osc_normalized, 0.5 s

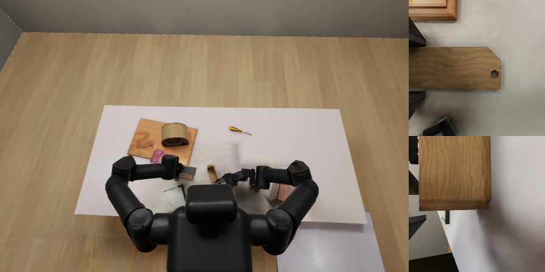R 235 -49 94, -26 82 -51, -95 -30 0, 25. L 326 202 12, 0 0 -100, -99 17 0, 57. Camera 6 3 1375, 40 2 -92, 1 -100 -2

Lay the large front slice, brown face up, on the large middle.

[0.029, -0.092, 0.054, 0.000, 0.000, 0.000, 0.52, 0.002, 0.001, 0.152, -0.009, 0.007, 0.001, 0.37]
